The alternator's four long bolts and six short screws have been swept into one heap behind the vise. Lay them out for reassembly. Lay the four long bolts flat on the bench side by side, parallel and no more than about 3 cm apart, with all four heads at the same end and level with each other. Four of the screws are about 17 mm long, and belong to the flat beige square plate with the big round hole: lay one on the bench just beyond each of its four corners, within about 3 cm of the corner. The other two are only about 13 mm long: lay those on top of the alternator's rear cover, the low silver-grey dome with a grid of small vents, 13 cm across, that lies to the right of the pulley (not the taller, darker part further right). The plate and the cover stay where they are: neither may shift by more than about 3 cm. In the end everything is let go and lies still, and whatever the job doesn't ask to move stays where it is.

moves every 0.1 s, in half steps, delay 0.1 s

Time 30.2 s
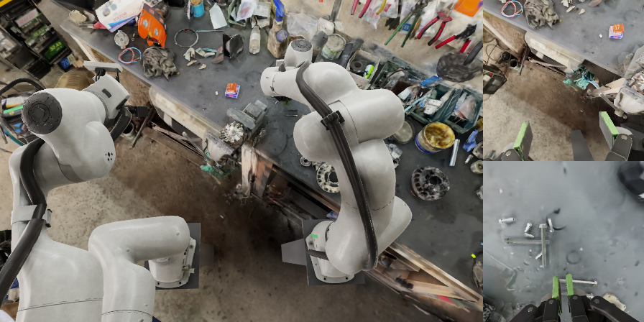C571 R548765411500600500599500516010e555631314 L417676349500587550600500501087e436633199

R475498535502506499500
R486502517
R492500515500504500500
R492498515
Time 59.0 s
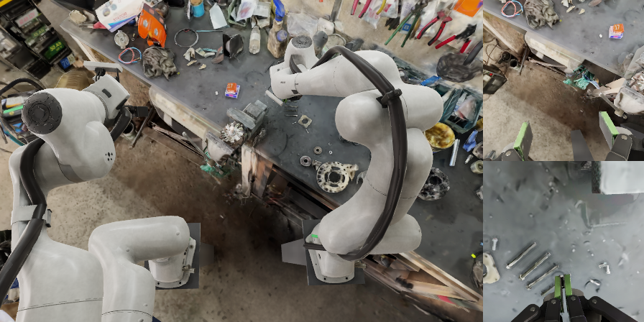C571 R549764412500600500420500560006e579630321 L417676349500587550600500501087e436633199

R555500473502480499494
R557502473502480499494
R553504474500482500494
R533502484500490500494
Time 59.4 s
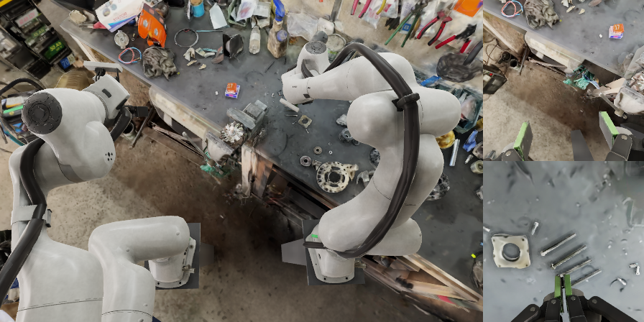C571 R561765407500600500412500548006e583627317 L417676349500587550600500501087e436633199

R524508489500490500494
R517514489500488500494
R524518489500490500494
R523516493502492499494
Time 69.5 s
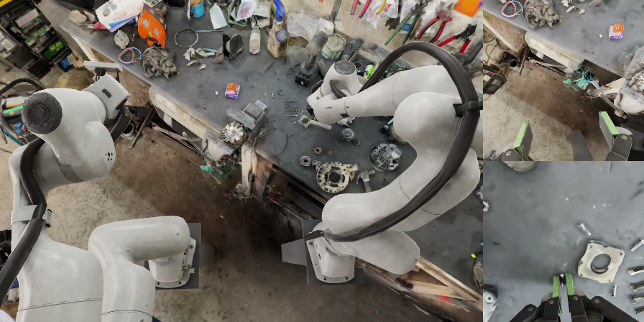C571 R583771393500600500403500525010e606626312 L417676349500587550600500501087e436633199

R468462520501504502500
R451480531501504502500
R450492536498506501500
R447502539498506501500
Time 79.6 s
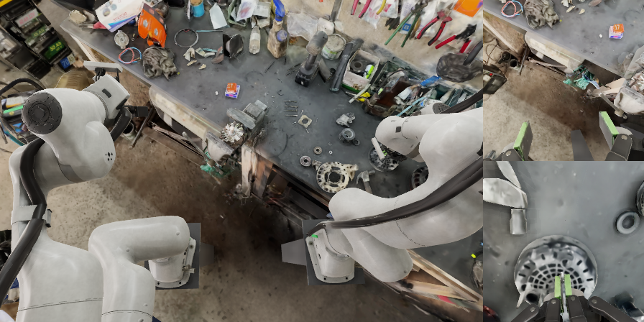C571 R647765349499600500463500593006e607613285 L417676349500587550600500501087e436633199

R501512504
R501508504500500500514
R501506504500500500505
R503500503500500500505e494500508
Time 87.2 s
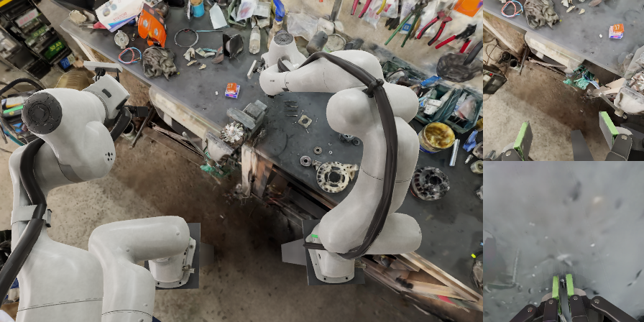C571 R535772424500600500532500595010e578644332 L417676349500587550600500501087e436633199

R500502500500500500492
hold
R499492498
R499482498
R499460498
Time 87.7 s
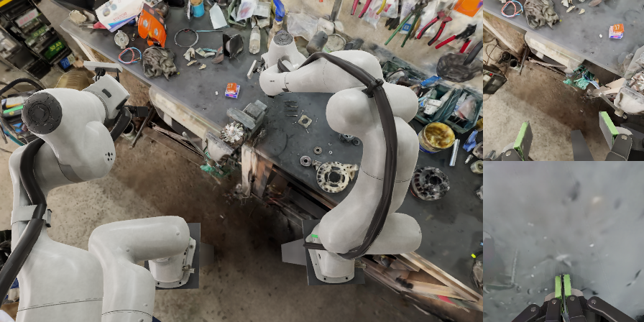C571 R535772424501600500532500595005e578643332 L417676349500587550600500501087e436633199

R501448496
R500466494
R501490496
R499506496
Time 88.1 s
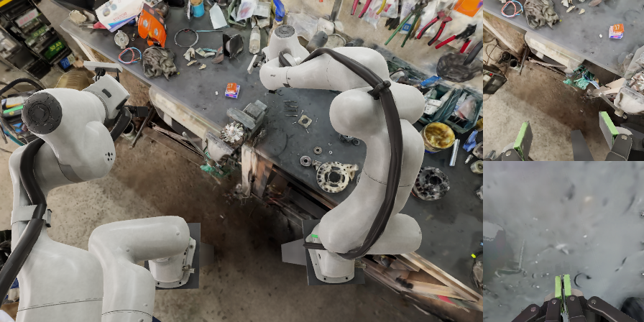C571 R536764424501600500532500595005e578640329 L417676349500587550600500501087e436633199

hold
hold
hold
R515486479
R532472459
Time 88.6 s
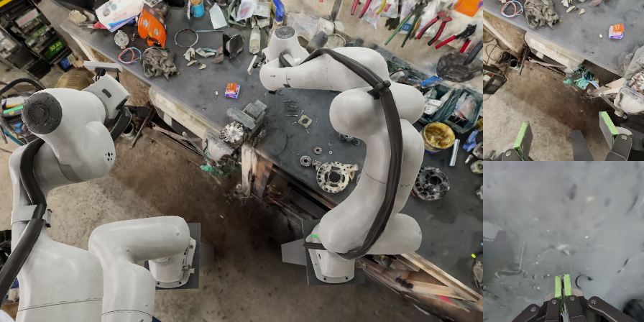C571 R536765423500600500532500595005e578639328 L417676349500587550600500501087e436633199

R539464449
R539474447
R538490445
R541494448
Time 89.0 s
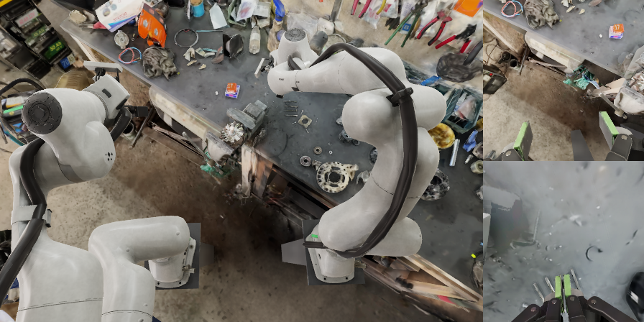C571 R544759414501600499532500595005e582630321 L417676349500587550600500501087e436633199

R543494448
R541498446
R541502448
R544500450
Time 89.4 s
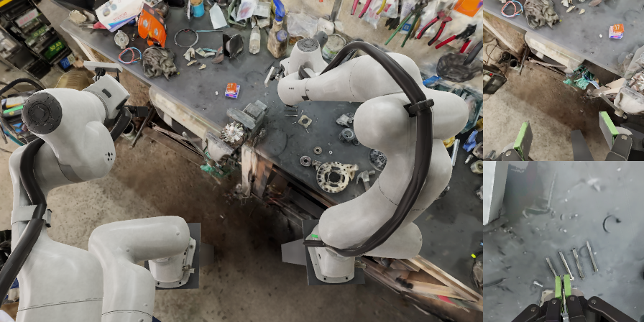C571 R553758403501600499532500595005e585623313 L417676349500587550600500501087e436633199

R545498449
R544498450
R544498452
R544500452
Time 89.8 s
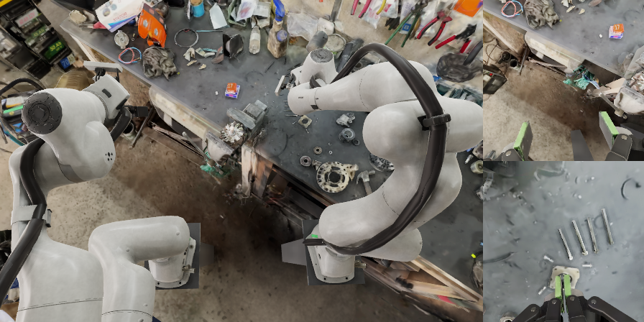C571 R562758393501600499532500595005e586618305 L417676349500587550600500501087e436633199

R545500454
R547500455
R550498456
R550498456
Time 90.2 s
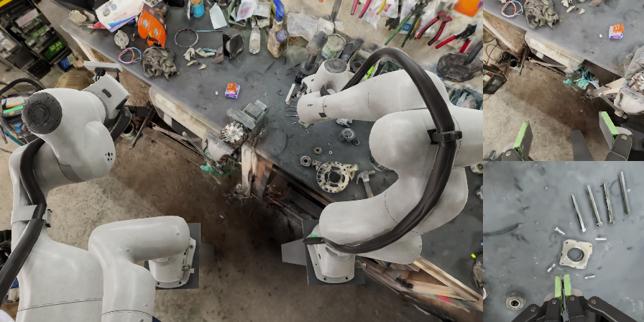C571 R572758383500600499532500595005e587614298 L417676349500587550600500501087e436633199

R550498458
R550500458
R553500461
R554500463
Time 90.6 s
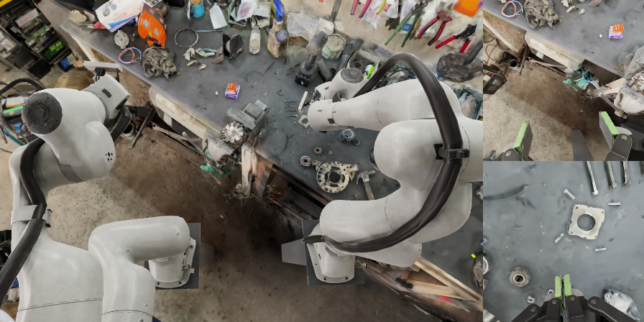C571 R583758374500600499532500595005e587611292 L417676349500587550600500501087e436633199

R554498463
R554498465
R557500467
R559500468
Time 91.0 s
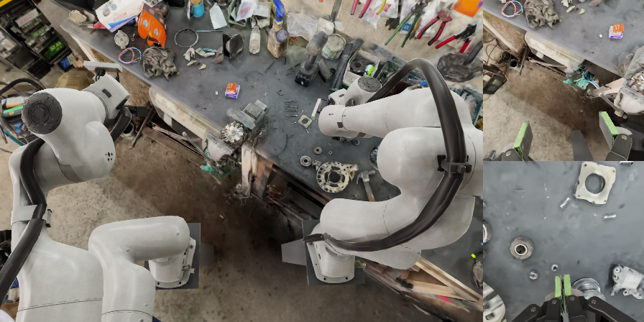C571 R595758367500600499532500595005e587609286 L417676349500587550600500501087e436633199

R557500469
R558498470
R559498472
R561500474
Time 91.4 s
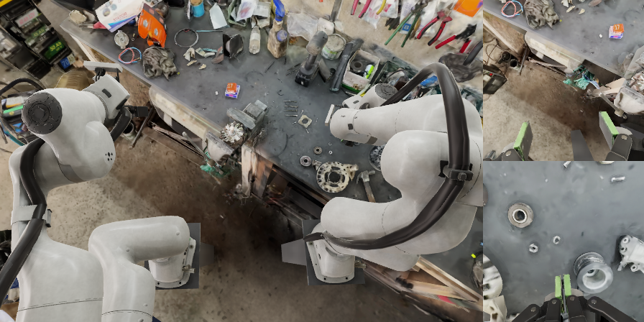C571 R607758361500600500532500595005e588609283 L417676349500587550600500501087e436633199

R559500474
R559500474
R562498476
R562500478
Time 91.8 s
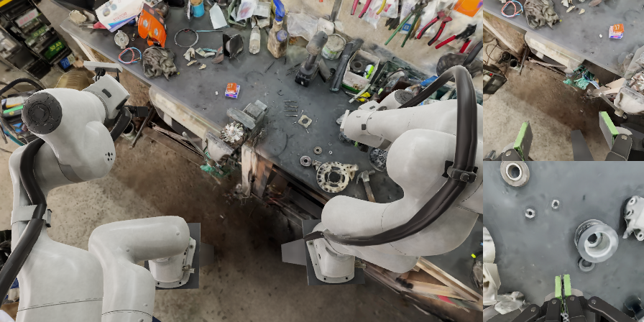C571 R620758355500600500532500595005e590608281 L417676349500587550600500501087e436633199

R562500478
R563500479
R565504481
R564504483
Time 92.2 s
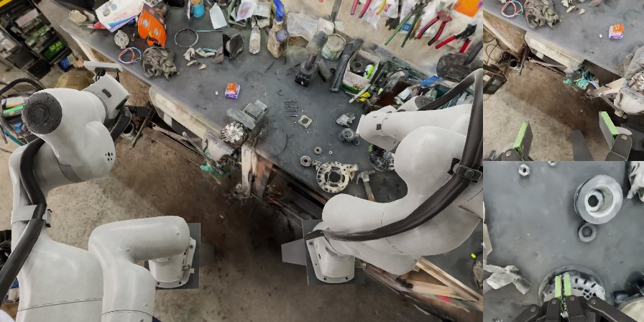C571 R633758350500600500532500595005e593609280 L417676349500587550600500501087e436633199

R563504481
R556512484
R542520488
R535524492
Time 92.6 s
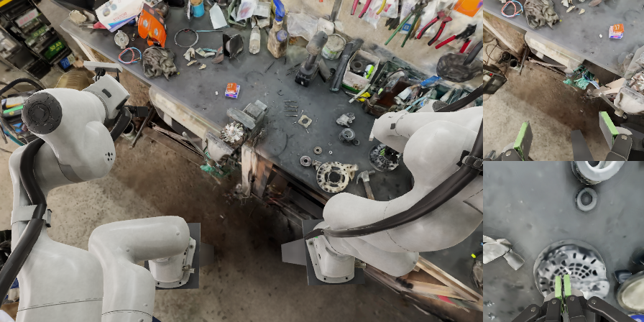C571 R644760346500600500532500595005e598609282 L417676349500587550600500501087e436633199

R529518493
R524512495
R516506497
R508510500
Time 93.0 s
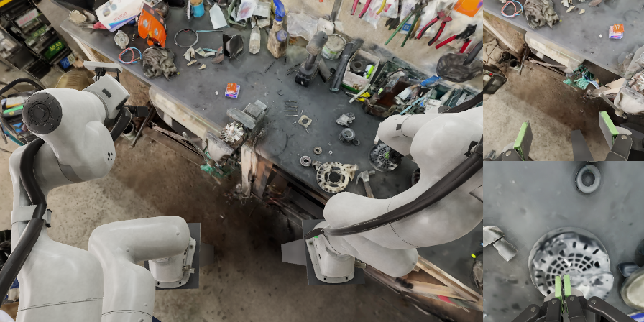C571 R650763345500600500532500595005e602611285 L417676349500587550600500501087e436633199

R502514501
R503518503
R503516503
R503512503
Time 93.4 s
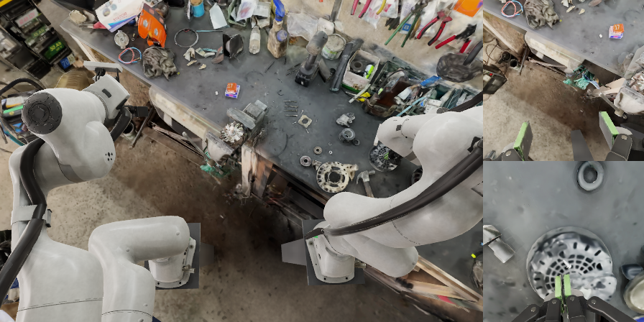C571 R650766345500600500531500595005e604612286 L417676349500587550600500501087e436633199

R502512501
R502508501500502500514
R502504501500502500506
R502500501500500500505
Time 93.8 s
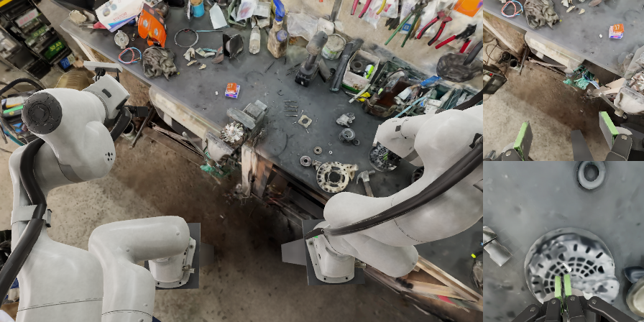C571 R650767345500600500532500595010e605613288 L417676349500587550600500501087e436633199

hold
hold
hold
R500484500
R500466500
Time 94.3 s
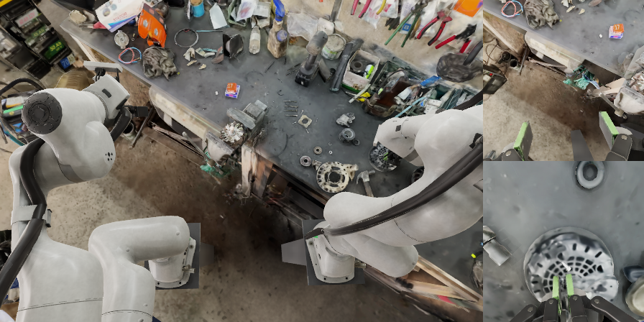C571 R650767345500600500532500595010e604612287 L417676349500587550600500501087e436633199

R500438500
R496426499
R495422497501500502540
R495424497501500502540
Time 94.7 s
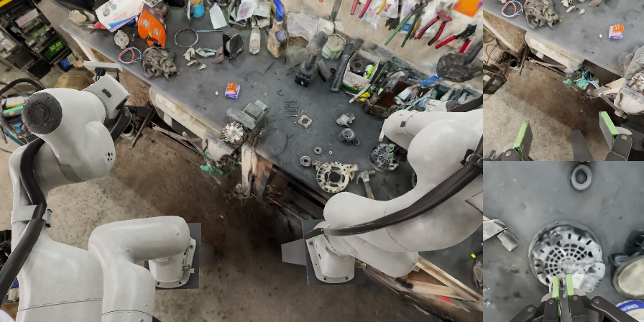C571 R651755345500600500532500595012e597609280 L417676349500587550600500501087e436633199

R498436499500500500540
R499448498500500500540
R498476499500500500540
R498492499500500500540
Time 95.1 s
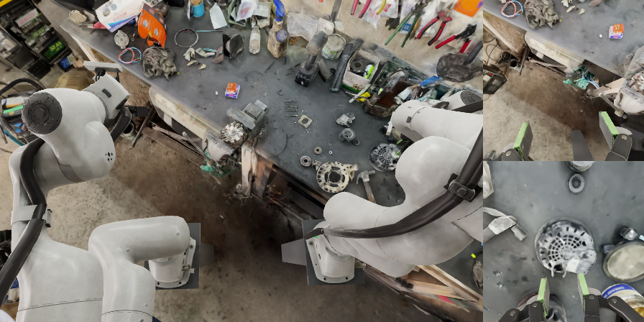C571 R651743345500600500532500595045e590607272 L417676349500587550600500501087e436633199

R498502499500500500538
R500502500500500500529
R500500500500500500520
R500500500500500500511
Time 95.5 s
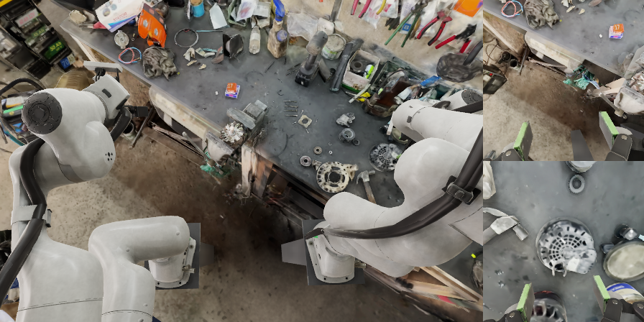C571 R650742345500600500532500595081e589607272 L417676349500587550600500501087e436633199

hold
hold
hold
hold
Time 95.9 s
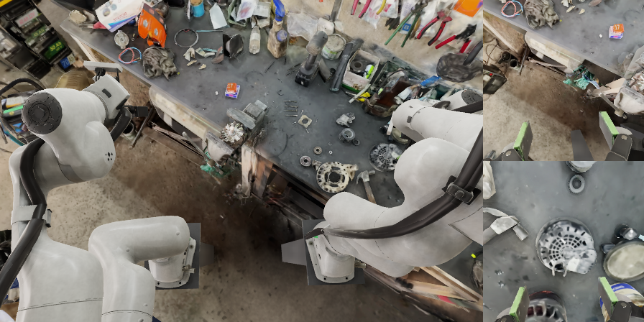C571 R650742345500600500532500595088e589607272 L417676349500587550600500501087e436633199

hold
hold
hold
hold
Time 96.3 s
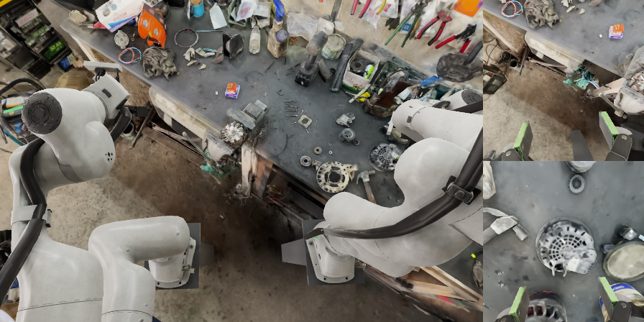C571 R650742345500600500532500595088e589607272 L417676349500587550600500501087e436633199

hold
hold
hold
hold
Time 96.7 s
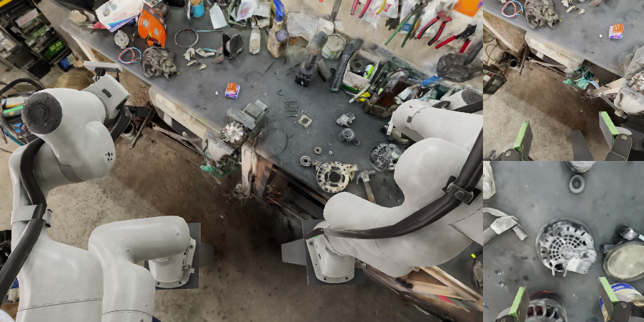C571 R650742345500600500532500595088e589607272 L417676349500587550600500501087e436633199

hold
hold
hold
hold
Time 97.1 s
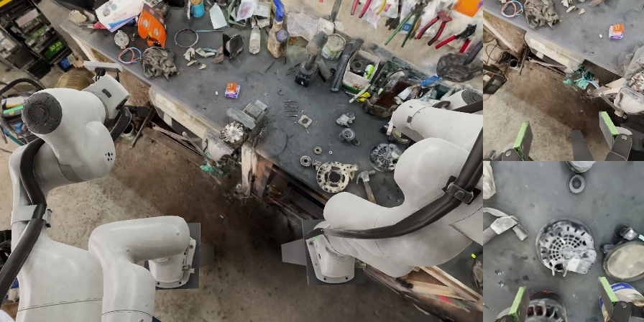C571 R650742345500600500532500595088e589607272 L417676349500587550600500501087e436633199

done
